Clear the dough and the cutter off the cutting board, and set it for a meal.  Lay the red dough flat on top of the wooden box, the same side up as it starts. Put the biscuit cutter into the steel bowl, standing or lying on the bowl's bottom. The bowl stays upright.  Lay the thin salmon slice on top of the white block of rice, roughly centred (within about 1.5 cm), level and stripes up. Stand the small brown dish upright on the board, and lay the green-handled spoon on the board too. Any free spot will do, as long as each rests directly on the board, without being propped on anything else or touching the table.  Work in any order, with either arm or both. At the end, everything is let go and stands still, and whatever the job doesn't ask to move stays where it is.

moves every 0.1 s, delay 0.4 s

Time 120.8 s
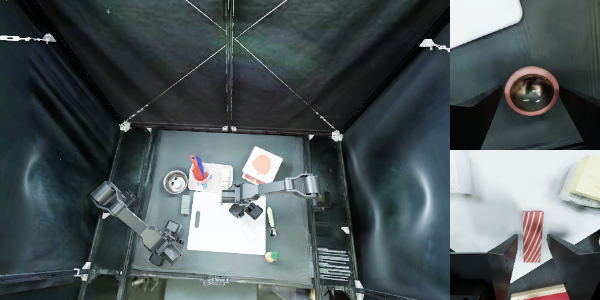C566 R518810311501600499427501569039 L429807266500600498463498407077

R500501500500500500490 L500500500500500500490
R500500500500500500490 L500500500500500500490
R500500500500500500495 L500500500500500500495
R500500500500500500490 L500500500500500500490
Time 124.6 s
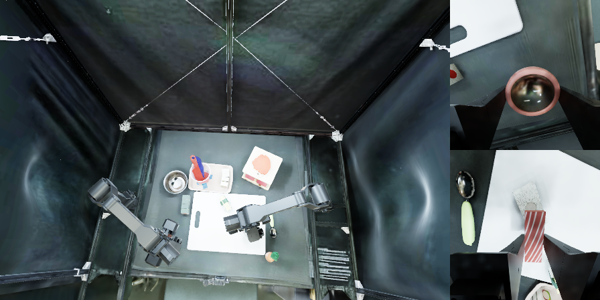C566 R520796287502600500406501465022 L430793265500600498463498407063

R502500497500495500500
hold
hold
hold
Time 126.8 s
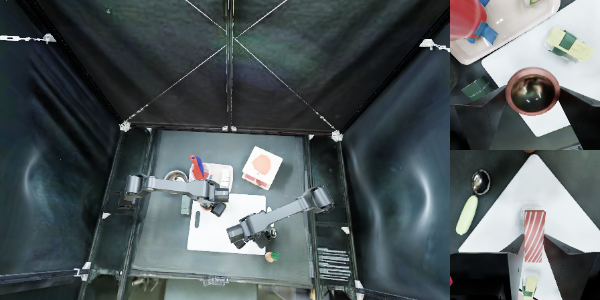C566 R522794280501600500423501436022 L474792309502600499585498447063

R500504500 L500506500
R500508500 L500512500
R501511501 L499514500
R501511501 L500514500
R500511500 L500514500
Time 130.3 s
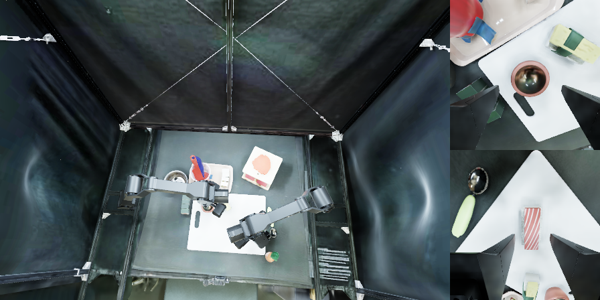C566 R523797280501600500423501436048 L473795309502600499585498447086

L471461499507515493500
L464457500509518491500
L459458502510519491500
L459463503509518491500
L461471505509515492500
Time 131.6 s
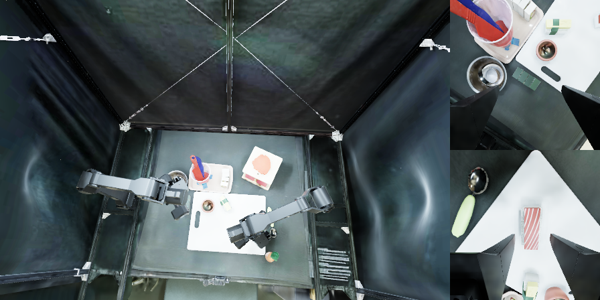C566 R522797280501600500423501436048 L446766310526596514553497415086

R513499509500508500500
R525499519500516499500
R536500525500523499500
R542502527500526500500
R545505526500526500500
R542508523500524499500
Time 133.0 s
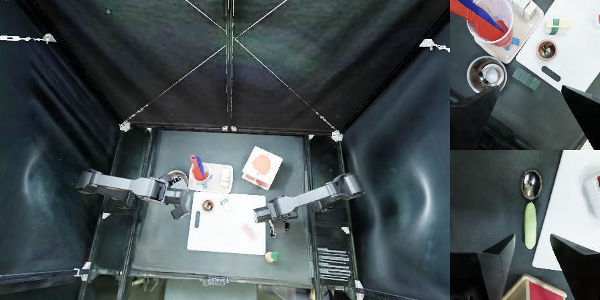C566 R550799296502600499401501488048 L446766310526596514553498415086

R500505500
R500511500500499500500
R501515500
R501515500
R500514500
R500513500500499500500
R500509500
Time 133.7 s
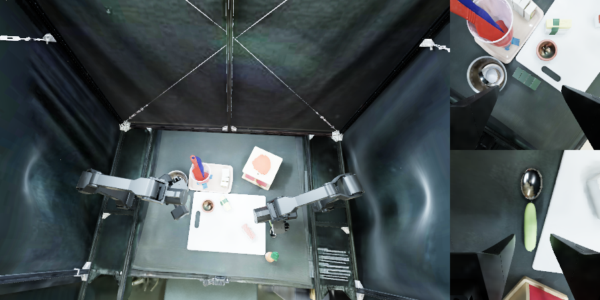C566 R550801296501600499401501488048 L446766310526596514553498415086

R501508500
R501509500
R501508500
R501506500
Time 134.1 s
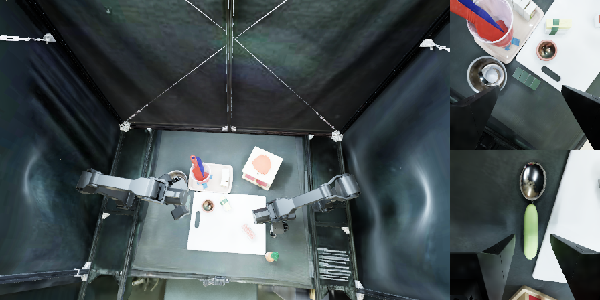C566 R550807296501600499401501487048 L446766310526596514553498415086

R501503500500500500495
R501501501500500500495
R501500501500500500490
R501500500500500500490
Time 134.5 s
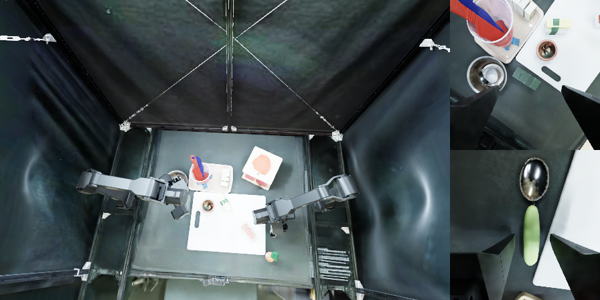C566 R550809296501600499401501487048 L446766310526596514553498415086

R501501500500500500490
R501501500500500500490
R501500500500500500490
R500500500500500500490
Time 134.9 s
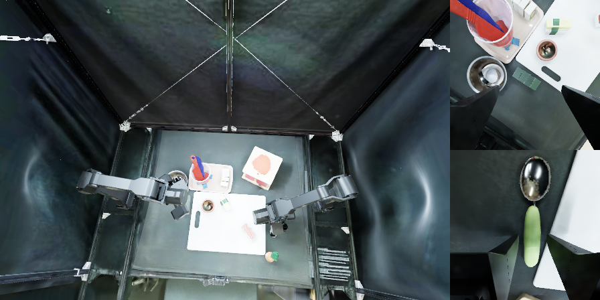C566 R550810296501600499401501487032 L446766310526596514553498415086

R499500500500500500495
R500500500500500500495
R500495500500500500490
R500490500500500500495
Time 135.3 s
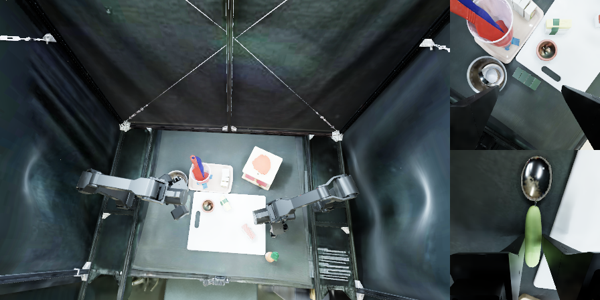C566 R550810296501600499401501487021 L446766310526596514553498415086

R499487500500500500495
R500487500500500500495
R500487500500500500505
R500487500
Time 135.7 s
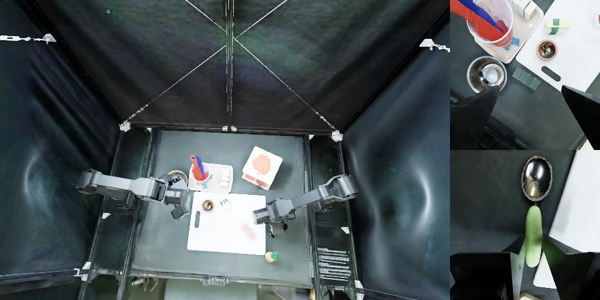C566 R550809296501600499401500487019 L446766310526596514553498415086

R499492500
R499497500
hold
hold
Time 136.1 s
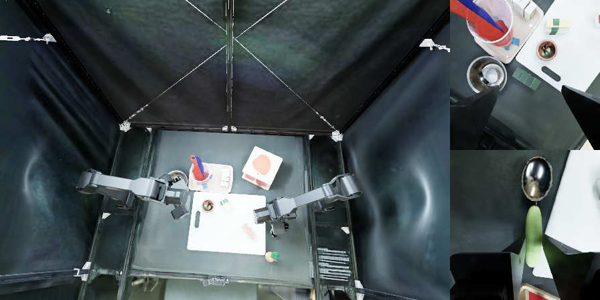C566 R551804296501600499401501487019 L446766310526596514553498415086

hold
R490498504500503500500
R468495516500509500500
R452493528500515500500
R459495527500514501500
R481499514500507500500
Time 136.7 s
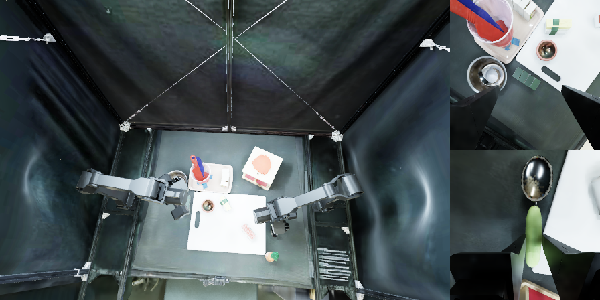C566 R550802297501600499401501487019 L446766310526596514553498415086

R497501503
hold
hold
hold
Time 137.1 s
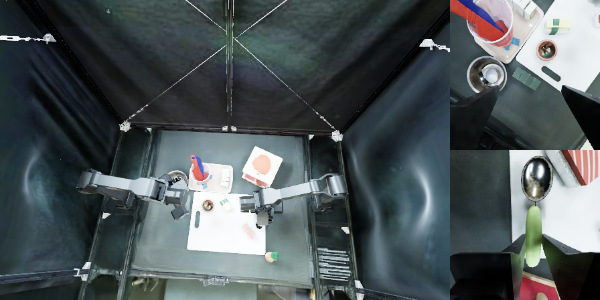C566 R535801305501600499400501504019 L446766310526596514553498415086

R500505500
R500510500
R500513500
R499513500
R500512500
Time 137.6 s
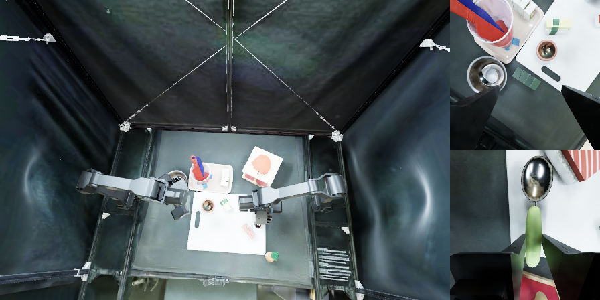C566 R535801306501600500400501504019 L446766310526596514553498415086

R500510500
R501507500
R500505500
R501502500500500500529
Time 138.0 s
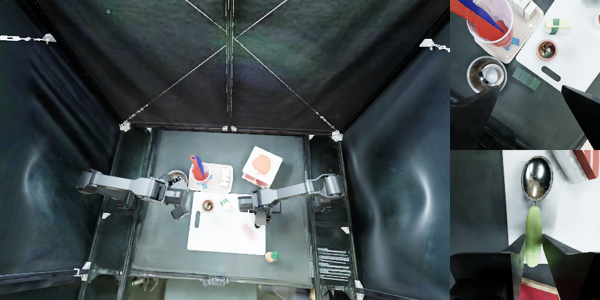C566 R535806306501600500400501504019 L446766310526596514553498415086

R500501500500500500529
R501501500500500500519
hold
hold
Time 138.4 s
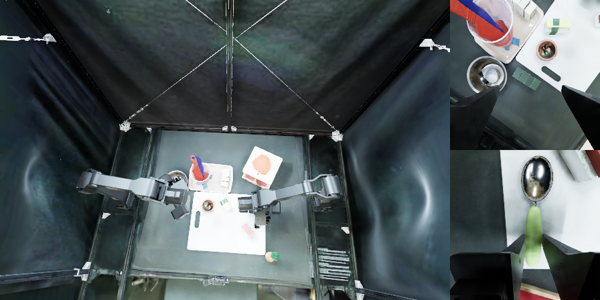C566 R535808306501600500400501504024 L446766310526596514553497415086

hold
hold
R500495500
R500489501
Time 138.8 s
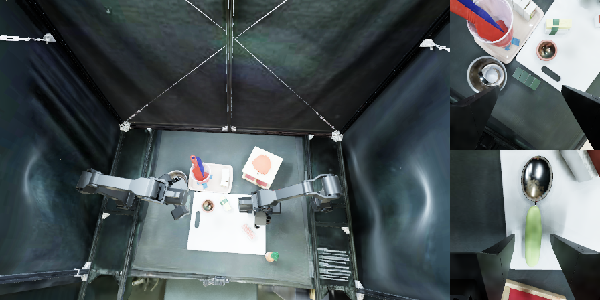C566 R535808306501600500400501504048 L446766310526596514553497415086

R499486500
R499486500
R499486500
R500486500
R500487500
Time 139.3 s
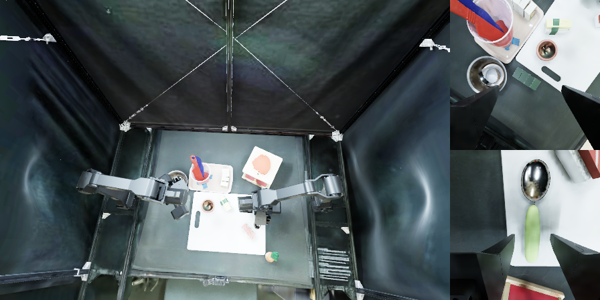C566 R535806306501600500400501504048 L446766310526596514553497415086

R500487500
R500492500
R499496500
hold
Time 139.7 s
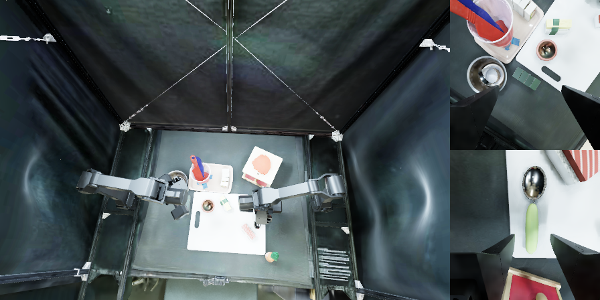C566 R535801306501600500400501504048 L446766310526596514553497415086

hold
hold
hold
R503491501498503501500
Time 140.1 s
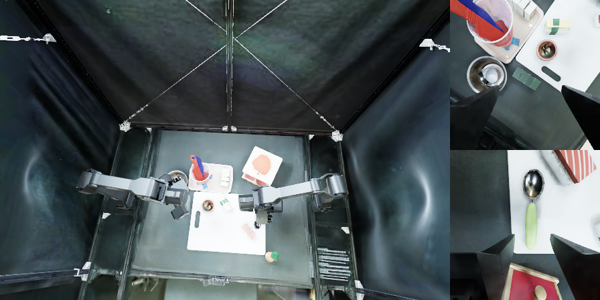C566 R535798306501600500400501504048 L446766310526596514553497415086

R511468503491513502500
R522443503484524504500
R533430501481530505500
R537437499482527505500
R528458498487518504500
R512482498494508502500
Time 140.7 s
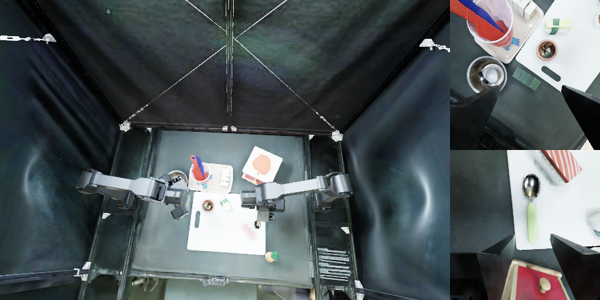C566 R538790306498600492401499516048 L446766310526596514553498415086

R502496499
hold
hold
hold
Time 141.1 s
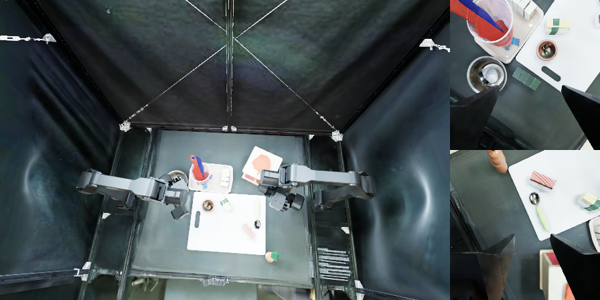C566 R549768306487596474411501546048 L446766310526596514553498415086

hold
hold
hold
hold
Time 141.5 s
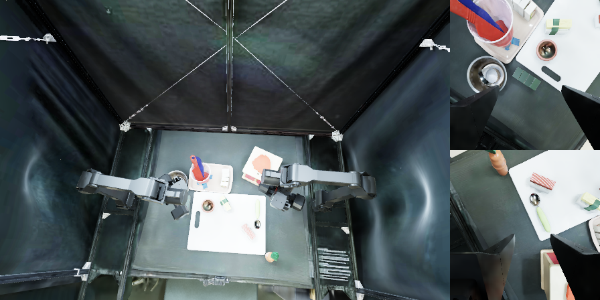C566 R550768305487595473412501547048 L446766310526596514553498415086

hold
hold
hold
hold
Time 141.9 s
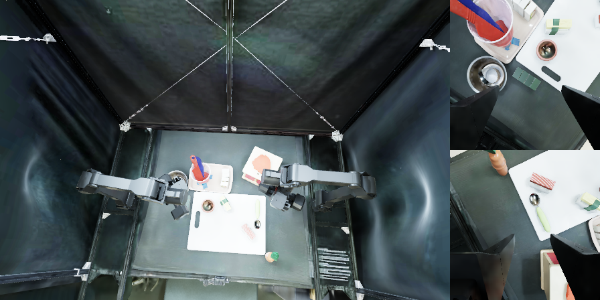C566 R549768305487595473412501547048 L446766310526596514553498415086

hold
hold
hold
hold
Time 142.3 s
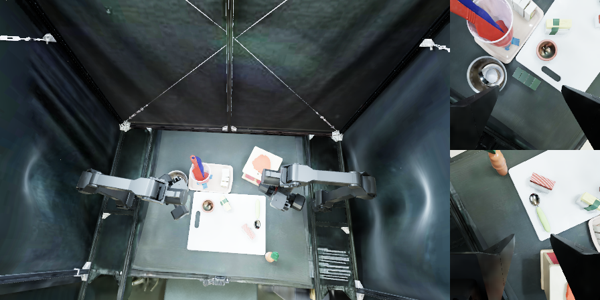C566 R549768305486595473412501547048 L446766310526596514553498415086

done
